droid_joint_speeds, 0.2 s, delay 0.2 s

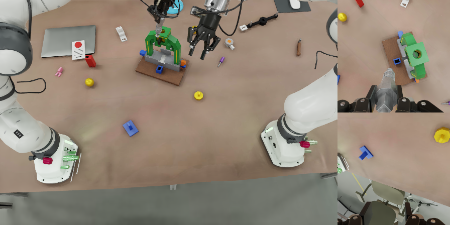R joints 7 3 27 -121 41 96 13, 278 -131 295, -64 37 -67, -8 -90 -42, 50. L joints -44 17 -23 -75 19 86 -112, 347 9 439, 16 16 -97, 72 -70 0, 31. Camera -315 14 1057, 41 -2 -91, -6 -100 -1

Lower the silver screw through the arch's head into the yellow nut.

[0.21, -0.80, 0.25, -0.93, -0.10, 0.90, -0.10, 0.44, 0.10, 0.32, 0.22, 0.45, -0.30, 0.01, -0.82, 1.00]
